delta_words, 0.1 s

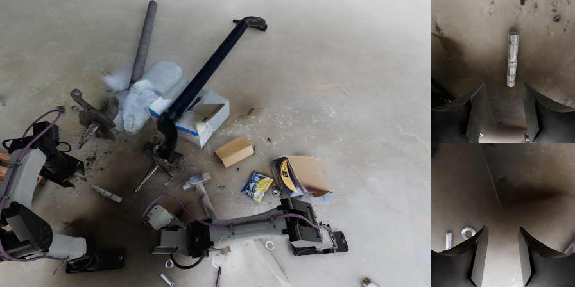R -163 836 164, -56 73 38, 57 1 82, 38. L -521 789 349, -24 97 9, 39 2 92, 46. Camera 945, -1 85 53, 100 1 0

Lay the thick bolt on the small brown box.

R left 2 down 25 near 64 cw 3 tipright 3 close 5 L right 0 tipaway 0 open 1
